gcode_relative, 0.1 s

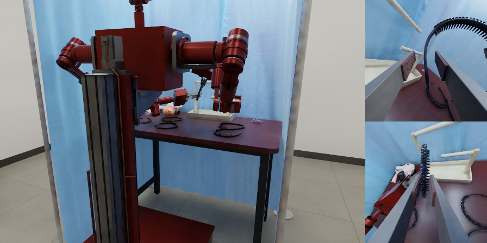R 522 -100 258, 72 38 -58, 22 -92 -34, 16. L 608 -45 176, 58 -81 14, -72 -42 55, 36. Camera -867 -548 387, 89 38 -25, 39 -92 0

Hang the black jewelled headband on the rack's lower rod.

T1 G91 G1 X0.0 Y0.0 Z0.0 A0.0 B0.0 C0.0 S0.0
T2 G91 G1 X-3.4 Y6.4 Z4.2 A0.0 B0.0 C0.0 S35.9
